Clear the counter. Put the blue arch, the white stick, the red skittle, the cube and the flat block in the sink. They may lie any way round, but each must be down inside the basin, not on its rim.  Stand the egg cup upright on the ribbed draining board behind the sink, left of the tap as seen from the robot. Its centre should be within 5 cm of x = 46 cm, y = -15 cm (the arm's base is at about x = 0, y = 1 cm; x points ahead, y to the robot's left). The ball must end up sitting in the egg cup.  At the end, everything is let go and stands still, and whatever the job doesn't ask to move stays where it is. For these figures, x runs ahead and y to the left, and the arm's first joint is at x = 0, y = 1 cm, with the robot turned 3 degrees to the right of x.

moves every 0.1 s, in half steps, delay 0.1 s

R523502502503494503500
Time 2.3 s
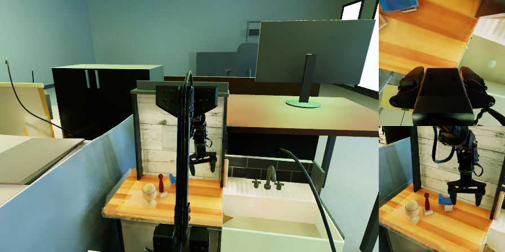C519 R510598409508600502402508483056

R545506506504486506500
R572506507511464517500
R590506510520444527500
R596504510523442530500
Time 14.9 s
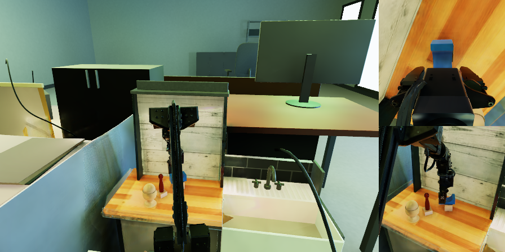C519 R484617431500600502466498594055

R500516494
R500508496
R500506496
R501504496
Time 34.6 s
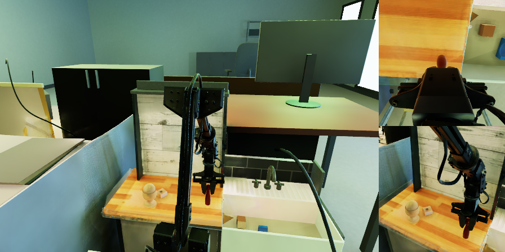C519 R517611398500600498400500509016

R627546440502514501490
R602578450500514500490
R577602460499512502490
R541598470496508505490
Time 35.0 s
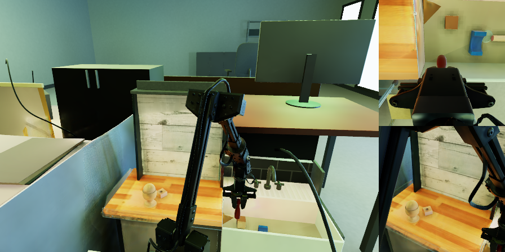C519 R538621390502600502401502513016

R520586482496508505490
R509564493
R505546498
R504532500
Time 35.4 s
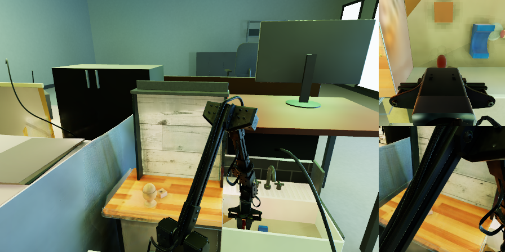C519 R541636387500600499401500516016

R506524500
R506512502
R506504502
R508498503
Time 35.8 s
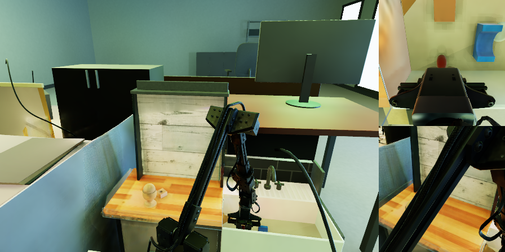C519 R541640386499600498401500516016

R508498503
R505498504
R506498502
R506500502
R506498502
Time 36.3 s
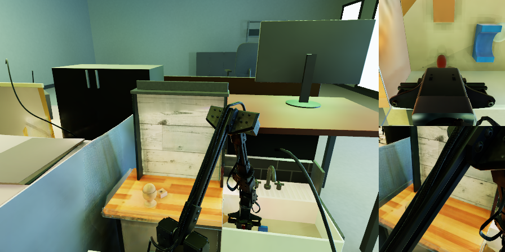C519 R541640387499600499401500516016

hold
hold
hold
R500500500500500500540
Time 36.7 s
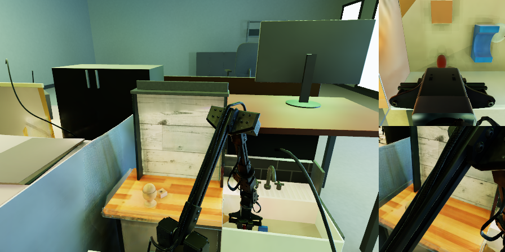C519 R542640387500600499401500516016

R500498500500500500540
R499484497500500500531
R497470497500498500512
R484452503500500500500
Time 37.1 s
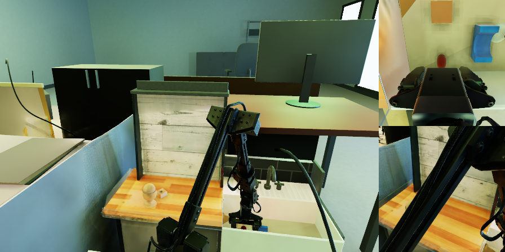C519 R542639387500600500401500516054

R475432510501504498500
R438430524501514498500
R402438534501518498500
R373456543501518498500
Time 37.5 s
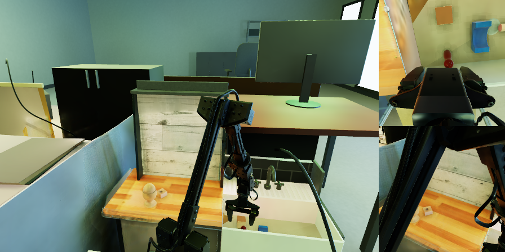C519 R536628389500600501404500529055

R363470547501524498500
R359480548498526499500
R359484552498526499500
R361484557499526497500
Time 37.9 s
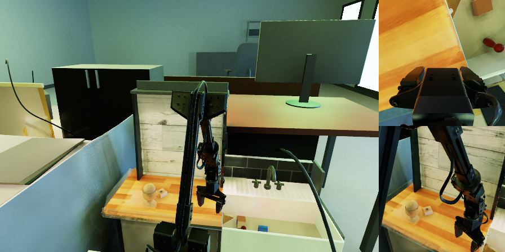C519 R512623398499600500416499555055

R365482565501524498500
R367484566501520498500
R368490562497518497500
R386498549496508499500
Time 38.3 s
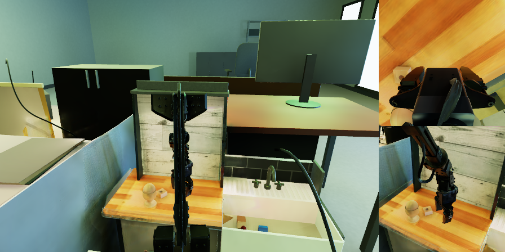C519 R489618413499600503433497574055

R403506539498498499500
R441522521
R469536508
R488526498
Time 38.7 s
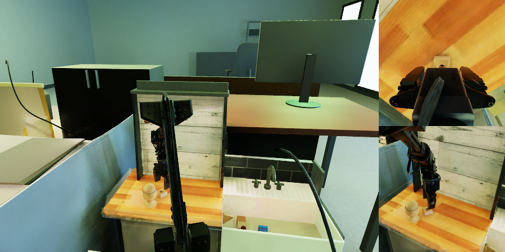C519 R474619421498600502434497575055

R493512495
R492502497
R494502498
R494502498
R494502498
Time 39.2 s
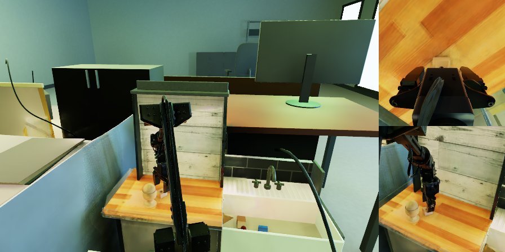C519 R474621421499600500434499575055

R494500498
hold
hold
hold
